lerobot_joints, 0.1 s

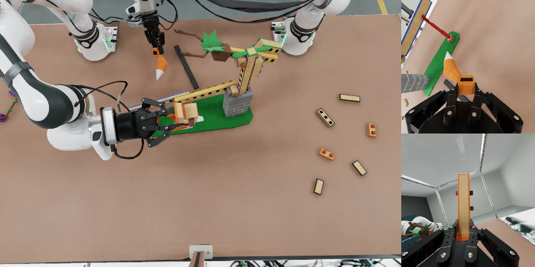R joints -21 40 57 -91 81 121 -104, 613 -34 475, -7 98 16, 94 12 -31, 31. L joints -73 52 -32 -73 57 97 -70, 102 -173 116, 54 13 -83, -58 -66 -48, 41. Camera 867 30 1046, -34 -1 -94, 2 100 -2
{"right_j1.pos": -21.4, "right_j2.pos": 40.2, "right_j3.pos": 57.0, "right_j4.pos": -90.8, "right_j5.pos": 80.8, "right_j6.pos": 120.7, "right_j7.pos": -103.9, "right_grip.pos": 35, "left_j1.pos": -73.0, "left_j2.pos": 51.9, "left_j3.pos": -31.5, "left_j4.pos": -73.3, "left_j5.pos": 56.8, "left_j6.pos": 97.1, "left_j7.pos": -70.0, "left_grip.pos": 45}

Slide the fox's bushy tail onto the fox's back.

{"right_j1.pos": -22.9, "right_j2.pos": 39.3, "right_j3.pos": 56.6, "right_j4.pos": -92.4, "right_j5.pos": 79.2, "right_j6.pos": 118.0, "right_j7.pos": -96.7, "right_grip.pos": 0, "left_j1.pos": -71.0, "left_j2.pos": 48.0, "left_j3.pos": -32.6, "left_j4.pos": -76.0, "left_j5.pos": 55.7, "left_j6.pos": 96.6, "left_j7.pos": -67.2, "left_grip.pos": 0}
